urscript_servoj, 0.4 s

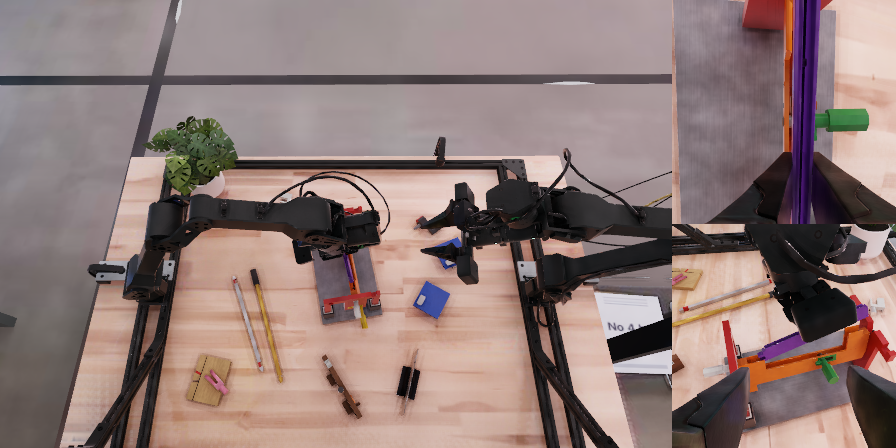R joints -4 53 52 -32 0 0, 26 -152 281, 7 85 -53, 100 -9 0, 45. L joints 5 121 103 -60 -15 -95, 73 6 128, 27 -20 -94, 17 -95 25, 8. Camera -303 8 1029, 43 1 -90, 1 -100 -1
servoj([-0.0780, 0.9182, 0.9112, -0.5503, -0.0055, 0.0082]) # right
rq_move(113) # right
servoj([0.0922, 2.1117, 1.8026, -1.0507, -0.2644, -1.6640]) # left
rq_move(230) # left

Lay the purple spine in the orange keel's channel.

servoj([0.0921, 2.1233, 1.7935, -1.0314, -0.2640, -1.6623]) # left
rq_move(255) # left
